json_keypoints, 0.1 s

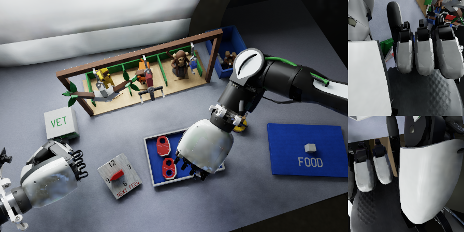R 338 -72 49, -17 -12 -98, 59 -81 -1, 42, tips 22 108 81, 26 43 89, 23 74 8, 41 72 -2, 58 70 -13. L 415 271 74, 49 7 -87, 12 -99 -2, 28, tips 34 -100 70, 36 -49 77, 15 -76 6, 30 -74 -6, 46 -72 -18. Camera 225 27 636, 36 -7 -93, -20 -98 0
{"right": {"points": [358.8, -57.9, 166.5, 319.7, -46.9, 49.4, 356.4, -97.1, 48.9], "thumb": [21.7, 107.9, 81.0], "index": [25.6, 42.9, 88.8], "middle": [23.2, 74.4, 8.0], "ring": [40.5, 72.0, -2.3], "little": [57.7, 69.6, -13.1]}, "left": {"points": [356.0, 261.7, 177.7, 417.8, 246.5, 73.1, 412.2, 294.6, 74.0], "thumb": [34.5, -99.6, 69.7], "index": [36.2, -49.4, 76.6], "middle": [14.9, -75.9, 5.7], "ring": [30.1, -74.2, -5.6], "little": [45.6, -72.4, -17.9]}}

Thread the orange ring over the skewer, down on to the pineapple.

{"right": {"points": [358.2, -57.5, 157.5, 319.4, -47.2, 40.4, 354.9, -96.3, 40.0], "index": [25.6, 43.2, 88.7]}, "left": {"points": [355.9, 261.8, 177.7, 418.1, 244.0, 73.1, 411.9, 297.3, 74.2], "thumb": [34.5, -98.7, 69.6], "index": [36.2, -49.5, 76.6]}}
